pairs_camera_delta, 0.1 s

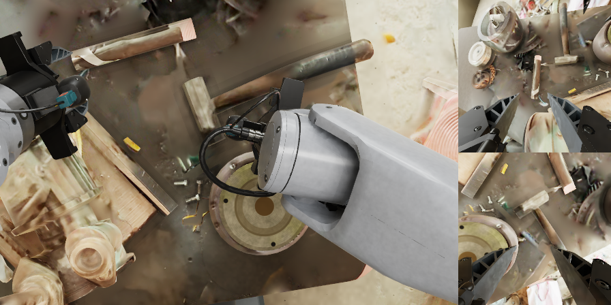R 55 -36 741, -10 -19 98, 23 -96 -16, 57. L -194 -95 654, 20 -43 88, 34 87 35, 48. Camera 866, 2 1 -100

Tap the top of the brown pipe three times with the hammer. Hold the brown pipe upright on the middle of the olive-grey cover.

R: position x=+1 y=-21 z=+8 rotation rx=-2.0 ry=+2.5 rz=-9.5 grip=-1 | L: position x=+11 y=-20 z=+27 rotation rx=-0.9 ry=-1.9 rz=+2.0
